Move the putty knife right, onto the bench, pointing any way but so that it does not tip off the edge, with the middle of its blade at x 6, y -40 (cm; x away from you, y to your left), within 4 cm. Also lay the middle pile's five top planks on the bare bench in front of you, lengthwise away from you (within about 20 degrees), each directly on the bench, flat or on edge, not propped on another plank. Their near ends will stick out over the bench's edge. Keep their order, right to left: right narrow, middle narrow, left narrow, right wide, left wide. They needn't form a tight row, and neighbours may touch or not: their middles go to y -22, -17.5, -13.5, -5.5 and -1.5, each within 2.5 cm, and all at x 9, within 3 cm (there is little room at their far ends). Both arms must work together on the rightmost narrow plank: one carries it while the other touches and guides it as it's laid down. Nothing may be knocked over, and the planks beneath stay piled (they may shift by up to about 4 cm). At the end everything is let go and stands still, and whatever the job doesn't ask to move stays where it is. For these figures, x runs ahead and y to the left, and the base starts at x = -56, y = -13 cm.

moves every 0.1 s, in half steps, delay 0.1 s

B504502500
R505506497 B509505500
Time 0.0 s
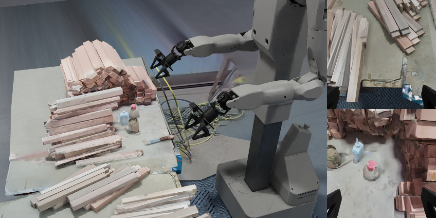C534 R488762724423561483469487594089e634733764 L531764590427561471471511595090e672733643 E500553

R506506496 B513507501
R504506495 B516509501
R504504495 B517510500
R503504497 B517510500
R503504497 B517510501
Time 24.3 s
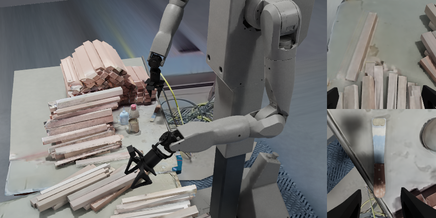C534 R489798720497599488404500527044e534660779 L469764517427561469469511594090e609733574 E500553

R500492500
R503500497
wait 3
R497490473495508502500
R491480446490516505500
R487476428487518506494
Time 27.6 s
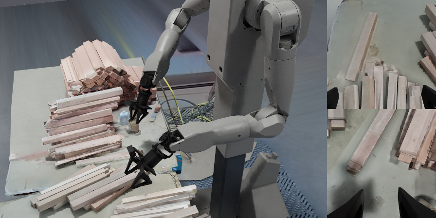C534 R466788644465588467428497569038e529698751 L469764517427561469469511594090e609733574 E500553

R467498429494512506500
R482496437492506504500
R484496435492506504500
R477500437494510506500
R467500429494512506500
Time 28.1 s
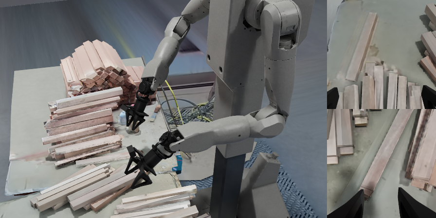C534 R460788631459585467434497575038e528706741 L469764517427561469469511594090e609733574 E500553

R482496437492506504500
R482496437492506504500
R473502438494508506500
R464506433495512507500e504538427
R479500440494506504500e507530443
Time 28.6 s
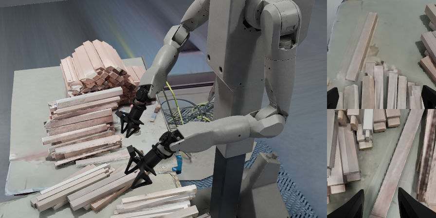C534 R454789618453582467440498580038e527713729 L469764517427561469469511594090e609733574 E500553

R487510447493504502500
R485524463
R474530476501504503500
R478520471
R481510470497502503500
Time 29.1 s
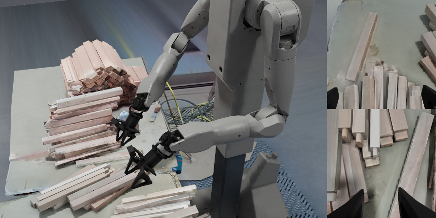C534 R449794608450580467443499582038e527718717 L469764517427561469469511594090e609733574 E500553

R491504478
R496508488
R494512494
R489514494
R489510490
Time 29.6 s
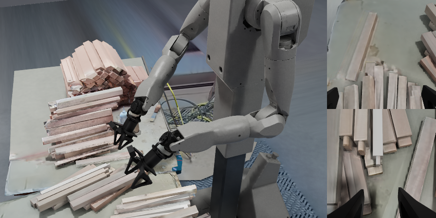C534 R447796605450579466444500583038e526719712 L469764517427561469469511594090e609733574 E500553

R491508489
R493508489
R494506494
R498502495
hold
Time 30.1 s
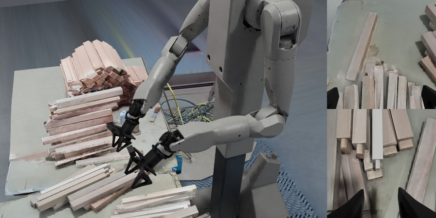C534 R445798603450579466444500583038e525719709 L469764517427561469469511594090e609733574 E500553

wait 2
R489520488
R480540478
R474556472
R472556465
R474546470
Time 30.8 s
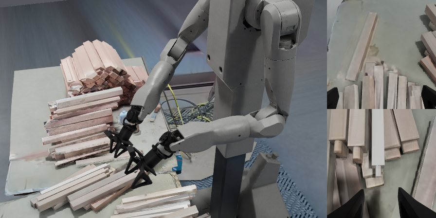C534 R441806600449579466443500582038e524720702 L469764517427561469469511594090e609733574 E500553

R477534475
R477528479
R476528485
R481526487
R484520486
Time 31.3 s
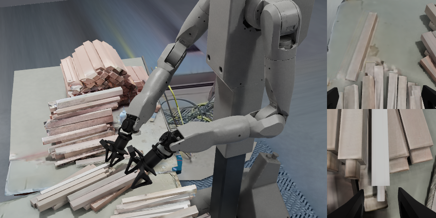C534 R436815595449579466444500583038e521720690 L469764517427561469469511594090e609733574 E500553

R485512495
R483502505500498500500
R483498513
R481498517500498500500
R472502514502494501500
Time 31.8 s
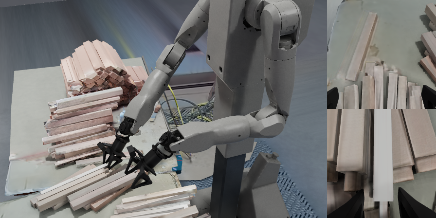C534 R433817593450579464442501582038e519719686 L469764517427561469469511594090e609733574 E500553

R465504505502492501500
R459498496501492503500
R460492486499492502500
R477492486500494500469
R490496492500498500469
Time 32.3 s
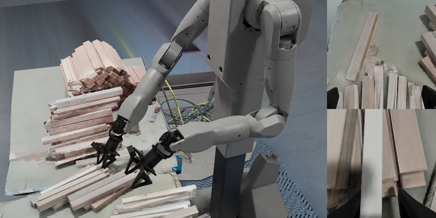C534 R426818595453579461437500578032e515716683 L469764517427561469469511594090e609733574 E500553

R498500499500500500482e508504496
R501502503499500502490
R503500499500500500489
R505502498500500500489
hold
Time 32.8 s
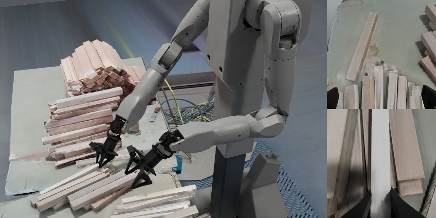C534 R424817594452579461436499577018e515716681 L469764517427561469469511594090e609733574 E500553

hold
R501480503500502500490
R502460507499506502490
R502442507497506503490
R495442521499508504490
R493452525499508502490
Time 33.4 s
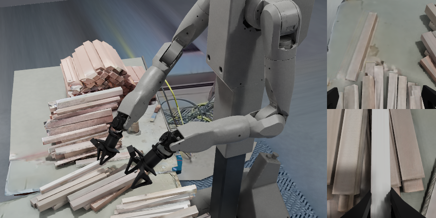C534 R426809593451578462439500579018e516717687 L469764517427561469469511594090e609733574 E500553

R496460518499506502490
R499478510
R499492504
R497500503
R497498503
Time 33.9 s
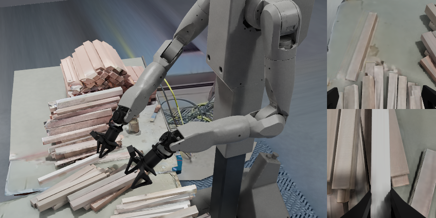C534 R426803596449578464441499581018e517717694 L469764517427561469469511594090e610733574 E500553

R497498503
R497498503
R496498501
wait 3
R521500518500502500490 L503506527502508501460
R541498533500504500490 L508512551502518501460
R561500544 L511516572504524501460
R569514558503504499490 L517524574503524499460
R568512560503506499490 L518522570502524501462
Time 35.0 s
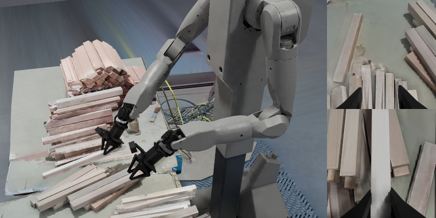C534 R433801600447577464443500582018e521719701 L469765527424561479480509598031e614733572 E500553

R543504534 L510510544502516501478
R545502528 L511510542502516501500
R547494535500502500490 L510514556502520501500
R561492538498504499490e552508552 L510516573504526501500
R541502535e541508535 L511512548502516501500
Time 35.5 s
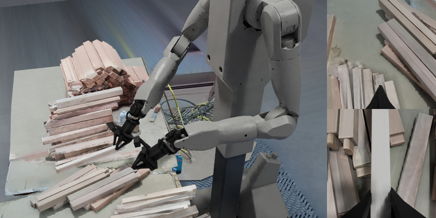C534 R445800609446577465446500584018e530720713 L471769542421561494498507600000e620732570 E500553

R555514538 L513514543502514501500
R565510539503500499490 L510512556501520503500
R565498544500502500490 L512516574504526501500
R541500533 L511514548502516501500
R541502535500502500490 L510512539502514501500
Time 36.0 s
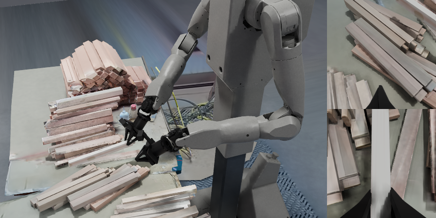C534 R458801619447578467448500586018e539721724 L474772557421560509515504599000e624731567 E500553

R550500539500504500490 L511514555502520501500
R562494541e552494546 L512520574502526501500
R547504535e540498531 L509514548502516501500
R555510536503502499490 L509514541500514500500
R562506536503504499490 L510516552500520500500
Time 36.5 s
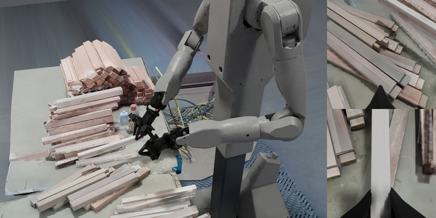C534 R468801628445578469451500587018e548719733 L476775570423559523529502596000e626730565 E500553

R563494539 L513522572502526501500
R542500531 L510516546502516501500
R539502539500502500490 L507514536499514502500
R551500543500504500490 L508518549499520502500
R560496546500504500490 L514524570502524501500
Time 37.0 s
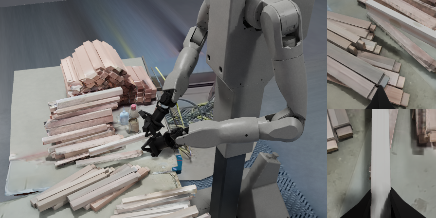C534 R480801636444578470453500589018e555716741 L479779584427558535544501590000e626730563 E500553

R544502537 L507516547502516501500
R546506539503502499490e539486528 L507516541500514500500
R551502543500504500490e544482532 L508518551500518500500
R556496547 L512524568500524500500
R549506536501500498490 L509518548500516500500
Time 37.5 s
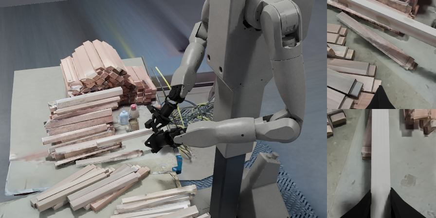C534 R490799645442577472457501590018e563712749 L482784598434558548559500581000e624730562 E500553

R546508544503502497490 L505516540499514502500
R549504547503504499490 L506520549499518502500
R553496550499504502490e544472537 L512526570500524500500
R537502540e538480524 L510518546500516500500
R550510545503502497490 L505516542500514500500
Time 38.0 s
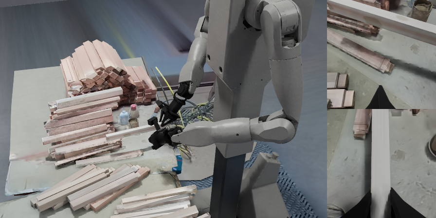C534 R500800656441577475460500592018e570706757 L485790612443558558571499570000e620731562 E500553

R558508546501504496490 L508522551500518500500
R554500552 L513530568500522500500
R531502545502504501490 L508516549501514503500
R539506545e528474522 L505516546501514503500
R543502547500504500490e534470524 L509522554500518500500
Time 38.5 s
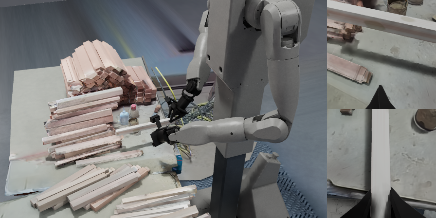C534 R511802667442578478463499593018e576699764 L488795624451557566580499560000e615731564 E500553

R554500552498506499490 L513530568498522499500
R550506539 L506516549500514500500
R539520535 L502514549502514501500
R529528531 L504522554500518500500
R526532534501502503490e525496500 L507530566499520502500
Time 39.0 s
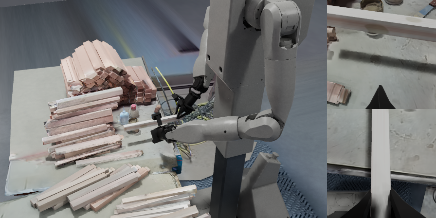C534 R520803676441578479467500594018e582694768 L491801637462558572588499548000e610732567 E500553

R525524526e526498498 L502514549501514503500
R524524515 L495510545502508501500
R516518497 L491516539500506500500
R507518498 L488518536498506499500
R503514499 L489510538
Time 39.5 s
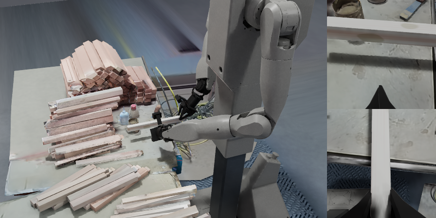C534 R524809682441578481468499595018e585694768 L492807648469558575592499539000e603733572 E500553

R501512496 L490506535501504503500
R502506494 L495504520
R502502494 L495506513
R502500494 L492506512
R500500494 L492508512
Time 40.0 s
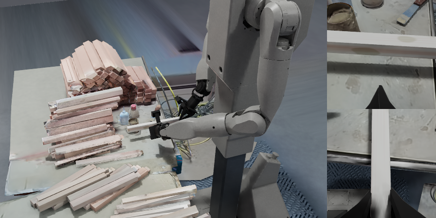C534 R524811682441578481468499595018e586695767 L490809653470558576593499537000e599733576 E500553

R500500494 L492502518
R501500496 L492502518
L492504516
L494502511
L496498505
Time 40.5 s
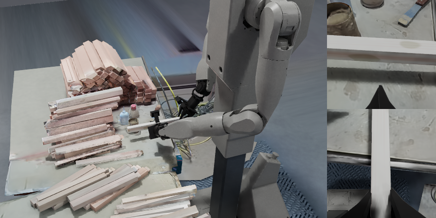C534 R524811682441578480467499595018e586695767 L489810656470558576593499537000e597733578 E500553

hold
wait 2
R499502502 L495504521
R499506502 L488508540
R499506502500498500490 L485506554
R500506500 L485502556
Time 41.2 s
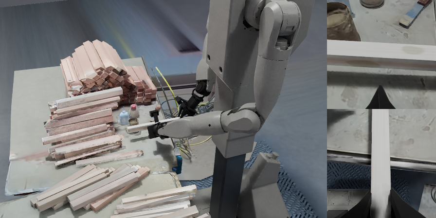C534 R524812682441578480467499594018e586695767 L488812660470558576593499537000e595733581 E500553

R500504500 L486500542
R497504501500498500490 L488500528
R499508496 L492504516
R501514492 L494510511
R504520489 L497514509
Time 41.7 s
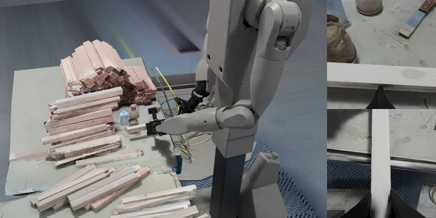C534 R523814684440578481467498594018e585696766 L486813667470558576593499537000e591732586 E500553

R505522487 L497518508e478496501
R505522487 L497520508e477496500
R503522486 L496518505
R501512484 L494508504
R502510488 L497506509
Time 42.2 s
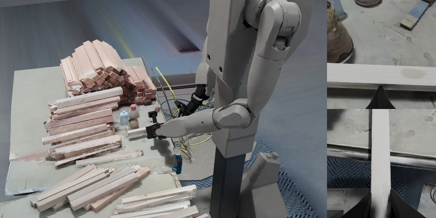C534 R524819684441578481467498594018e586698764 L486819667470558576593500537000e587731587 E500553

R504510489 L499508508
R504512489 L497506508
R504512489 L497506508
R504512489 L497508509
R501508490 L497502509e484496497
